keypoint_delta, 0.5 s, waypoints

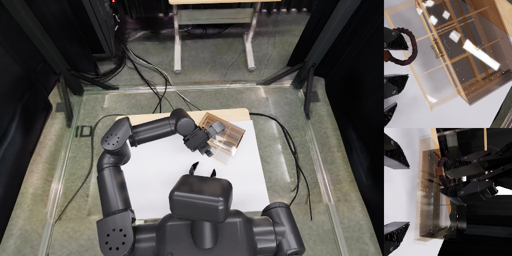R 70 1135 374, 41 22 89, 91 1 -42, 53. L 73 1077 432, 25 96 16, 57 -1 -82, 7. Camera 1206, 0 89 46, 100 0 0

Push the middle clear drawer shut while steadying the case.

R470499512521498495509499490 L500499500496501507504501496
